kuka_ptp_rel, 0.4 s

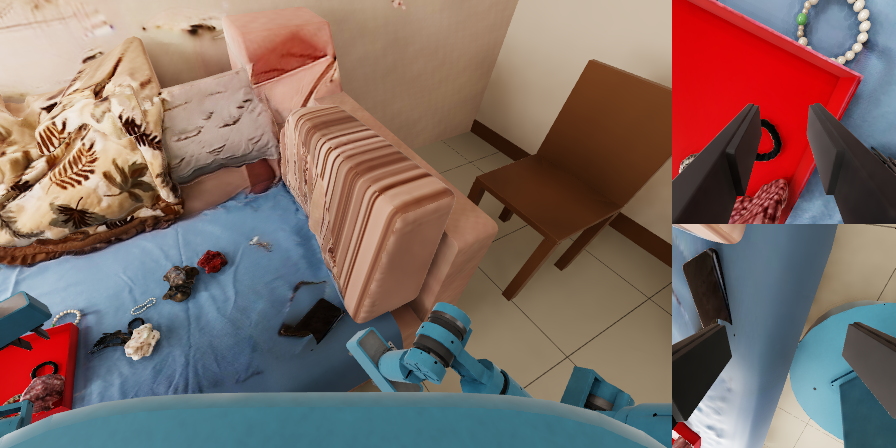R joints -76 87 38 -114 4 100 102, 310 -79 120, 32 18 -93, -68 -64 -36, 72. L joints -99 -67 73 -82 -17 92 -26, 396 743 58, 10 7 -99, 70 -72 2, 31. Torso joints 115. Base. Camera 60 -1 859, 68 -1 -74, -1 -100 1

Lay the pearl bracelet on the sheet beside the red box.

L: PTP_REL {A1 -10.39, A2 -0.70, A3 9.68, A4 14.79, A5 2.26, A6 -10.00, A7 1.16}
SET_base({forward -0.1, left 0.0, turn_left -0.15})
